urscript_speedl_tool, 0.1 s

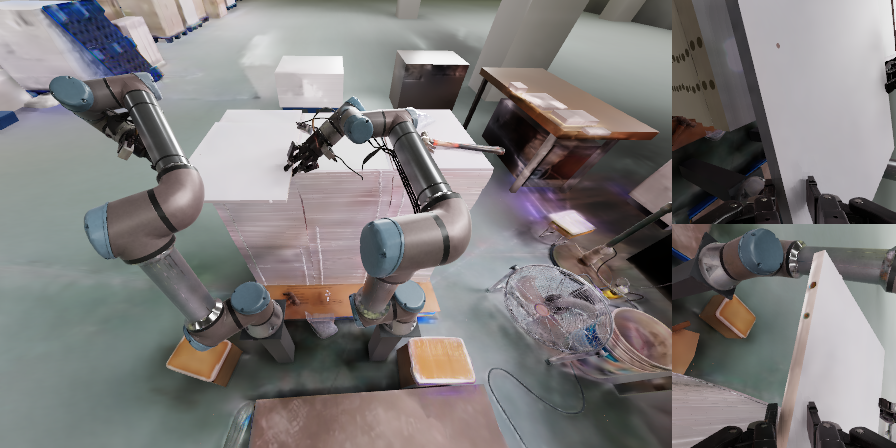R -160 503 693, -76 60 -25, -56 -80 -21, 27. L -533 500 660, 69 69 -20, 66 -72 -20, 29. Camera 567, 1 75 66, 100 -1 0

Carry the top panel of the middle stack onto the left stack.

speedl(in_tool([-0.004, -0.024, 0.026, 0.00, 0.00, 0.00]), a=5) # right
rq_move(255) # right
speedl(in_tool([-0.001, -0.027, 0.018, 0.00, 0.00, 0.00]), a=5) # left
rq_move(255) # left
